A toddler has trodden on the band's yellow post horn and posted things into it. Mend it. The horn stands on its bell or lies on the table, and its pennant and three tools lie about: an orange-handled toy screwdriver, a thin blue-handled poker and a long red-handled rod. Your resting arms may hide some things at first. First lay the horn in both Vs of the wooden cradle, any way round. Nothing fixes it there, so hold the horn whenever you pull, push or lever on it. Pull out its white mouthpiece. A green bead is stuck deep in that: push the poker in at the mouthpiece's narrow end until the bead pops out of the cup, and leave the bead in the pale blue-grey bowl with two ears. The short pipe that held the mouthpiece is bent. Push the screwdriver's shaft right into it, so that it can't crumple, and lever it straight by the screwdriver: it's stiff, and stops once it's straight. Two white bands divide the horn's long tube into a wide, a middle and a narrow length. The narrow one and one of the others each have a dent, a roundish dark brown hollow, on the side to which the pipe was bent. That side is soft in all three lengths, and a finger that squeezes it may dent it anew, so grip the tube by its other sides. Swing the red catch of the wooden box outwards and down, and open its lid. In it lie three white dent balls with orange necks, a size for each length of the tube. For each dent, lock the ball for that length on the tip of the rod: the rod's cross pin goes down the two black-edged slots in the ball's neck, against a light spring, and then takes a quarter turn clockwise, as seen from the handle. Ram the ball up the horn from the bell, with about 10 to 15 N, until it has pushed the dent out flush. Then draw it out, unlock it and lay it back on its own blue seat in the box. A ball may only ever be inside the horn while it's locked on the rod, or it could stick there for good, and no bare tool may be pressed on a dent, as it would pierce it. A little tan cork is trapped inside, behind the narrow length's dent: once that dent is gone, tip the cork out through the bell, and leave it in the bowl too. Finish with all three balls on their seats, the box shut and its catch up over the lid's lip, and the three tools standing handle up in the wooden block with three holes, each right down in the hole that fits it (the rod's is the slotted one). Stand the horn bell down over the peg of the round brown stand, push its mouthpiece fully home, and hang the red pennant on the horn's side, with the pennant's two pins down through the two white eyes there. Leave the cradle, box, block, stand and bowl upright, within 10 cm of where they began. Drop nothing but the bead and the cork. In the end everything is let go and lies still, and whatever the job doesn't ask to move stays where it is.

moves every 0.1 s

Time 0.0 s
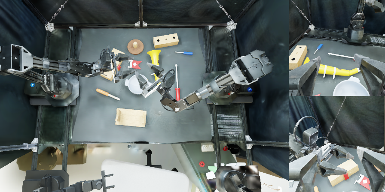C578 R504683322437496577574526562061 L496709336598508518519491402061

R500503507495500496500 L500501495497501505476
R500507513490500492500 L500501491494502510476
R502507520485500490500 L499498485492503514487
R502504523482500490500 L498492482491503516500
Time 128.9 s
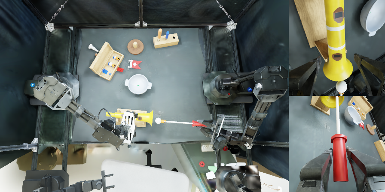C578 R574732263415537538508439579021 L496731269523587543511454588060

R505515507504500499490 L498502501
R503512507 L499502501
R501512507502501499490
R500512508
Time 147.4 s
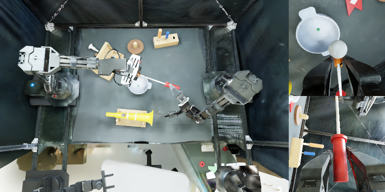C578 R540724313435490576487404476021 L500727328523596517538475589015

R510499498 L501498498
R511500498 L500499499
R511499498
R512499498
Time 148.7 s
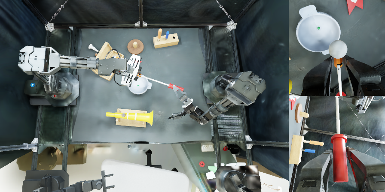C578 R544724312435490575487404476021 L500727328524596517538475589015

hold
hold
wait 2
L493502503501500499490
L487505507502499498490
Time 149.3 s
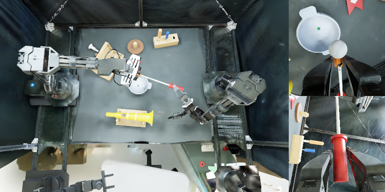C578 R545723312435490575487404476021 L499727328524595517538474589015

L490513508507497494490
L496522508512496490490
L499526503514499486490
L499526498515503484490
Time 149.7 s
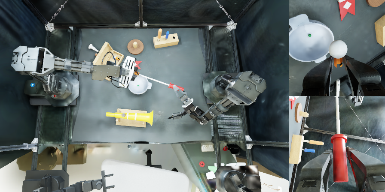C578 R545723312435490575487404476021 L497732332533590529529461587015

L496523499514506484490
L493519502514508484490
L491517507510511484490
L490514510506514484490
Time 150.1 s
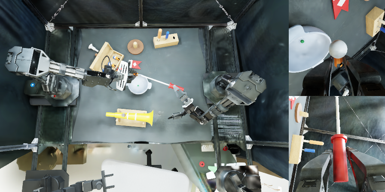C578 R545723312435490575487404476021 L496738333556573539521442578015

L491514509497515487490
L491514508491514490490
L491512504485513493490
L490511499483513497490
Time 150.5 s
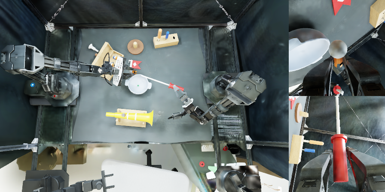C578 R545723312435490575487404476021 L494739336571567521524448582015

L487508497482512500490
L485505495480510500490
L480502496479509502490
L475501497479509506490
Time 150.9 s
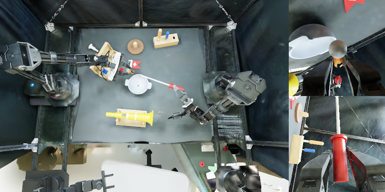C578 R545723312435490575487404476021 L490739336573568497534467588015

L464507500485508513490
L459511503490507519490
L472509502496505514490
L473512505500503515490
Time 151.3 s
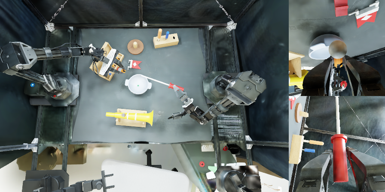C578 R545723312435490575487404476021 L478741338560579485544484588015

L470516506502502518490
L466519507503501522490
L466521508504501522490
L467522506504500522490
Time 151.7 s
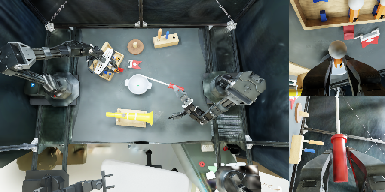C578 R545723312435490575487404476021 L467746341539591488547491588015

L470520504504500521490
L479516501502500516490
L482515499502501514490
L484513500502500513490
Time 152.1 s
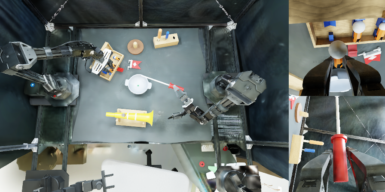C578 R545723312435490575487404476021 L459750343523597493547495588015

L485513500502499512490
L487511499502499510490
L492509497501500507490
L495511496499500506490
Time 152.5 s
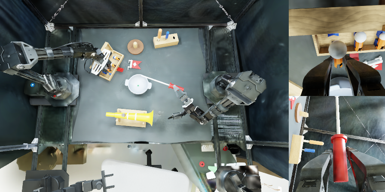C578 R545723312435490575487404476021 L456752343515599496547496588015

L496513496499500505490
L496514497499500504490
L496514497499500504490
L495514496499499504490
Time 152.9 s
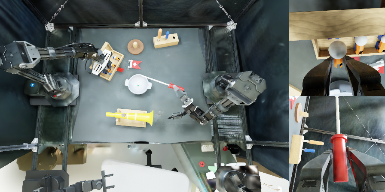C578 R545723312435490575487404476021 L456754344513599497547497588015

L494512496499499504490
L494510495499500503490
L495509494498500503490
L495509494498500503490
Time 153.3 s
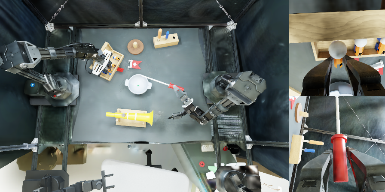C578 R545723312435490575487404476021 L456755344513599498547496588015

L494508494498500504490
L494508494498500504490
L496506495498500503490
L497504497
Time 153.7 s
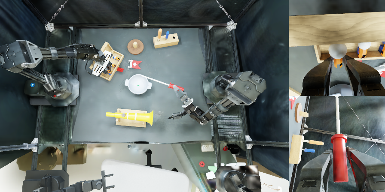C578 R545723312435490575487404476021 L455756343510599496547499588015

L498502499
hold
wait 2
L500503500
L500506499
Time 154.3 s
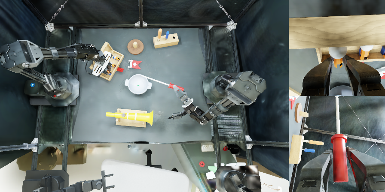C578 R545723312435490575487404476021 L454757343509599495547500588015

L500508499
L501508500
L501508500
L500508500
